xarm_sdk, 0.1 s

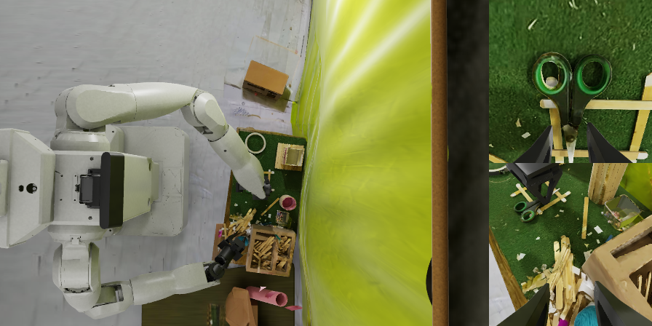R 449 -219 123, 48 61 -63, 78 -62 -1, 37. L 529 -16 25, 0 -1 -100, 0 100 -1, 29. Base. Camera 444 46 1999, 1 2 -100, 100 2 1
right.set_servo_cartesian([448.8, -219.3, 123.2, -179.5, -51.1, 51.3])
right.set_gripper_position(352)
left.set_servo_cartesian([528.9, -16.0, 25.5, -179.6, -0.2, -179.9])
left.set_gripper_position(275)
base.move(0.0, 0.0, 0.0)

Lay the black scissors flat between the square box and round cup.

right.set_servo_cartesian([449.0, -219.3, 123.1, -179.5, -51.0, 51.3])
right.set_gripper_position(368)
left.set_servo_cartesian([525.9, -17.4, 20.9, -179.6, -0.4, -179.9])
left.set_gripper_position(279)
